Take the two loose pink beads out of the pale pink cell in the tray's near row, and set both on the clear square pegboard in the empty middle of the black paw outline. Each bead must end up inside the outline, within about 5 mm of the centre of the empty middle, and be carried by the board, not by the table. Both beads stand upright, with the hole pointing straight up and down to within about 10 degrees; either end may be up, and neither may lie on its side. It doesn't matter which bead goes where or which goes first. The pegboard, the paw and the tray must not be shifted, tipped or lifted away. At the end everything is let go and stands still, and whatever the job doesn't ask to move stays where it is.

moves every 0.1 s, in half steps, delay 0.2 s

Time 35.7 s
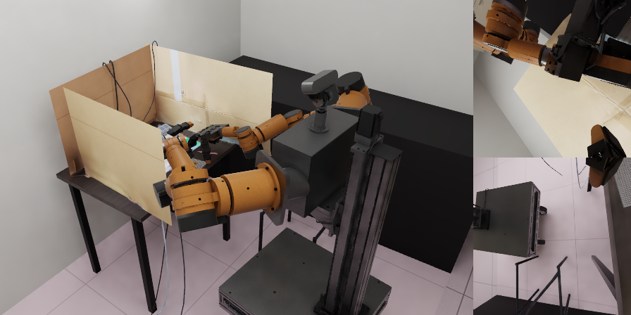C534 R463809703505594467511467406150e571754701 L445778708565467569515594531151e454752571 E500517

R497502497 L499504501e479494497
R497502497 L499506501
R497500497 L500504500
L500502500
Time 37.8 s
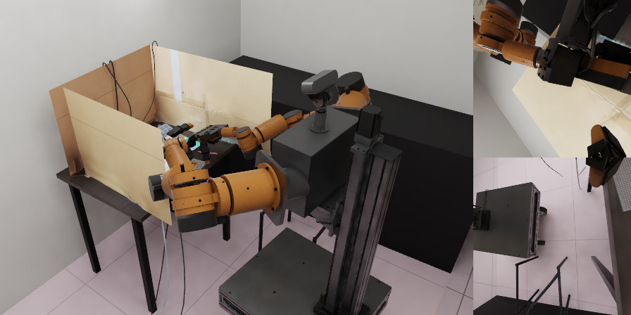C534 R462809702505594467511467406150e570754699 L444780709565467569515594531151e450749571 E500517

L499504501
L499504501
L500500500
hold
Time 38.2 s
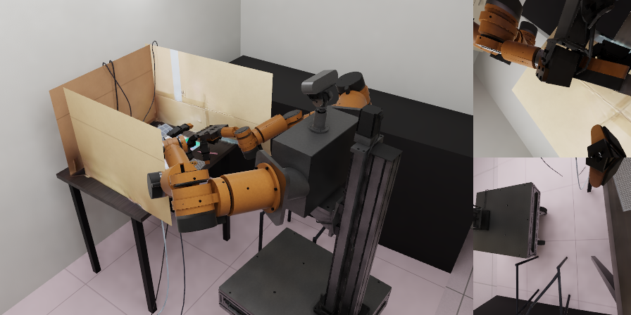C534 R462809702505594467511467406150e570754699 L444780709565467569516594531151e449748571 E500517

hold
hold
hold
hold
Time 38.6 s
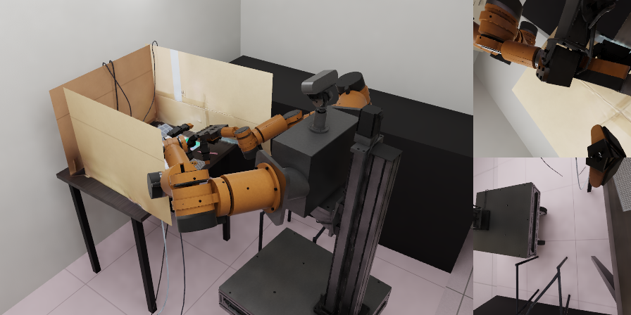C534 R462809702505594467511467406150e570754699 L444780709565467569516594531151e449748571 E500517

hold
R499504501
R499504501
R499504501
R500506503
R500506503
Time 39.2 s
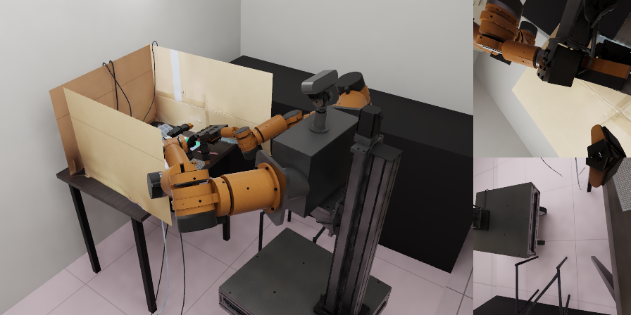C534 R462809702505594467511467406150e570754699 L444780709565467569516594531151e449748571 E500517

R499506501
R499504501
R499504501
hold
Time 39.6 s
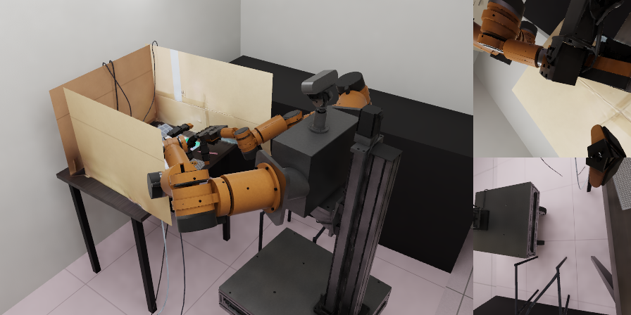C534 R462810703505594467511467406150e570754699 L444780709565467569516594531151e449748571 E500517

hold
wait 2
R501502501
R501504501
hold
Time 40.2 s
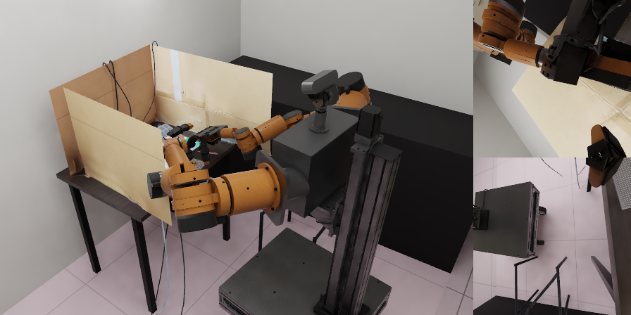C534 R462810703505594467511467406150e570754698 L444780709565467569516594531151e449748571 E500517

R501502499
R501504499
R500504500
R500504500
R500504500
R500504500
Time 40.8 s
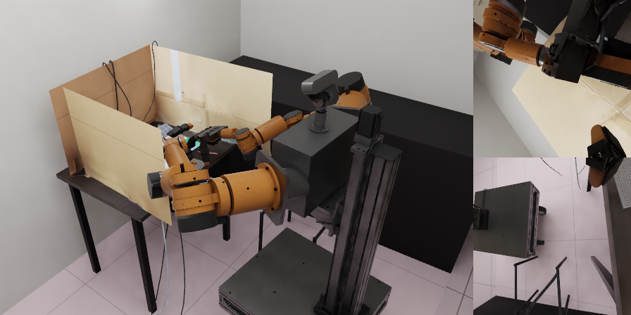C534 R462811703505594467511467406150e570754698 L444780709565467569516594531151e449748571 E500517

R500504500
R501504499
R501504499
hold
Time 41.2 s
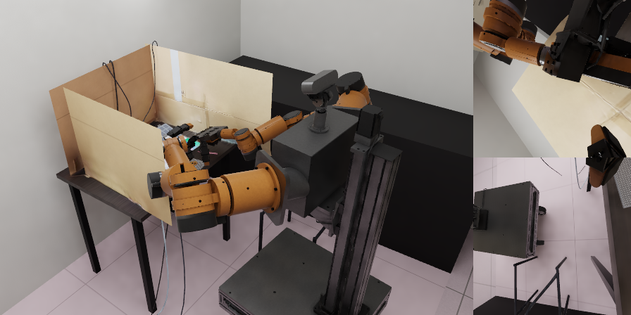C534 R462812703505594467511467406150e570754698 L444780709565467569516594531151e449748571 E500517

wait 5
L501500501
hold
L501500501
hold
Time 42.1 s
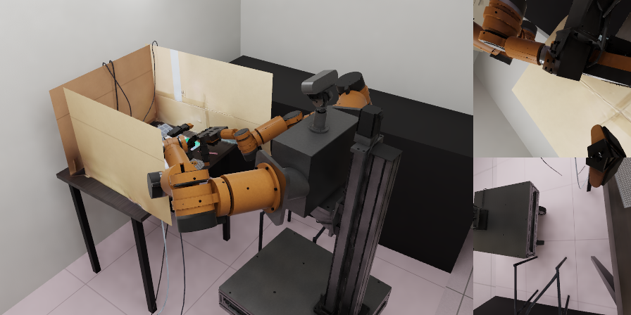C534 R462812703505594467511467406150e570755698 L444780709565467569515594531151e449748571 E500517

L501502501
L501502501
L501500501
L501500501
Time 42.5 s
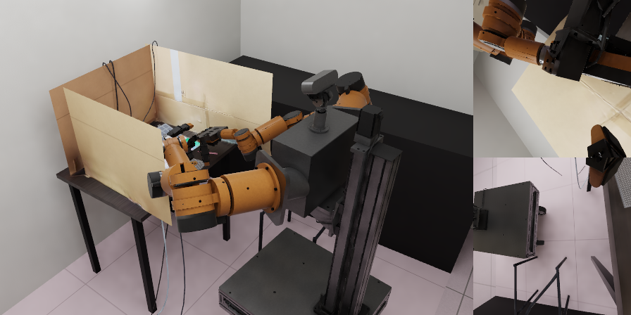C534 R462812703505594467511467406150e570755698 L445780709565467569515594531151e449747572 E500517

hold
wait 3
L501500501
hold
hold
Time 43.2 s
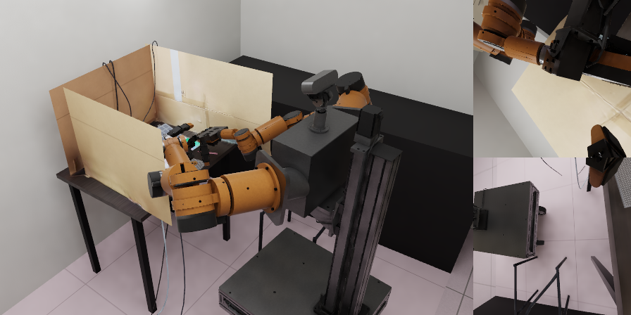C534 R462812703505594467511467406150e570755698 L445780710565467569515594531151e449747572 E500517

hold
hold
hold
L500502503
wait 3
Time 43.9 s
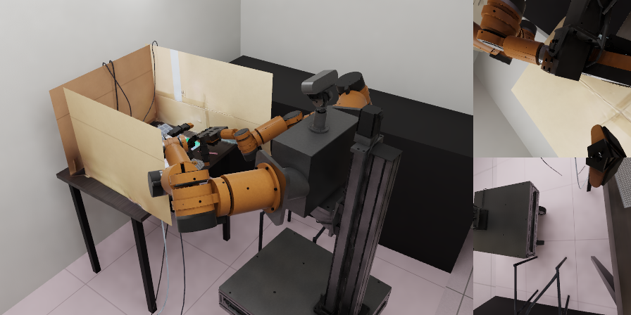C534 R462812703505594467511467406150e570755698 L445780710565467569515594531151e450746572 E500517

hold
hold
hold
hold
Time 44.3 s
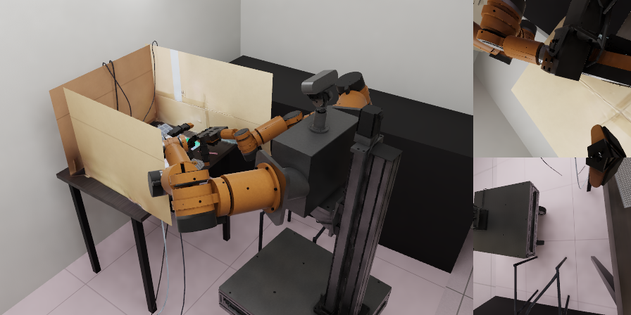C534 R462812703505594467511467406150e570755698 L445780710565467569516594531151e450746572 E500517

L501500501
hold
hold
hold
hold
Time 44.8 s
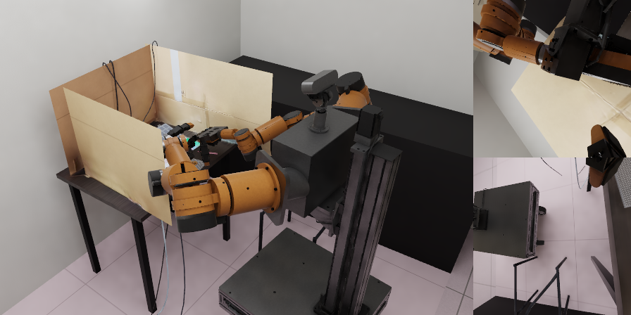C534 R462812703505594467511467406150e570755698 L445780710565467569515594531151e450746572 E500517

hold
hold
L501500501
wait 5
L501502501
hold
hold
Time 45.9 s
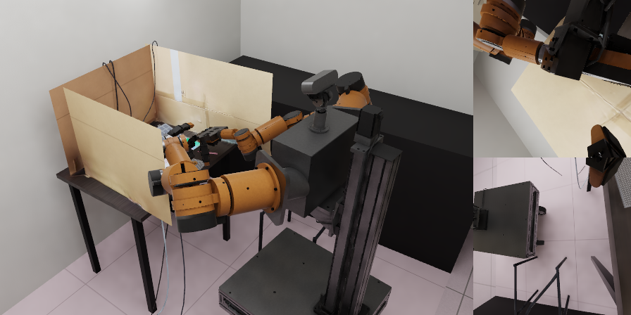C534 R462812703505594467511467406150e570755698 L445780711565467569515594531151e450746573 E500517

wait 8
R500500500 L501498501
R500498500 L501496501
R500496500 L501496501
R500496500 L501496501
